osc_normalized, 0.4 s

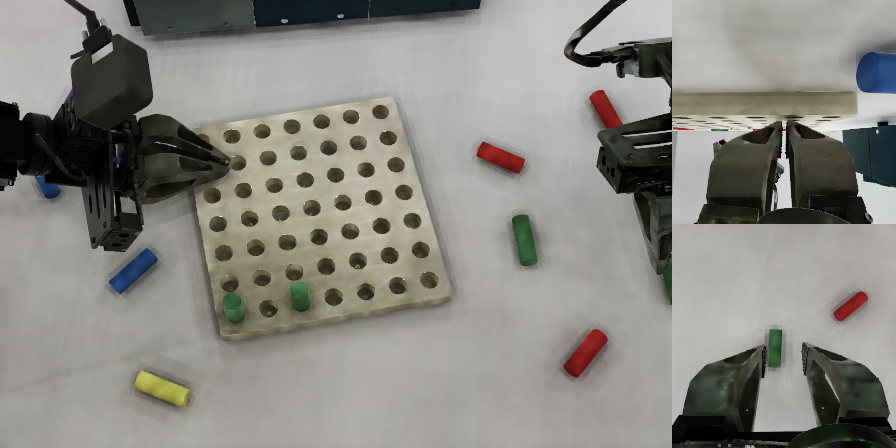R 277 -253 48, -46 -2 -89, -17 98 7, 30. L 361 106 27, 17 -82 -55, 98 20 0, 2. Camera -1 5 702, 42 0 -91, 0 -100 0

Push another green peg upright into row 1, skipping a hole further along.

[0.001, 0.003, 0.001, 0.000, 0.000, 0.000, 0.10, 0.001, 0.000, 0.000, 0.000, -0.010, 0.007, 0.95]
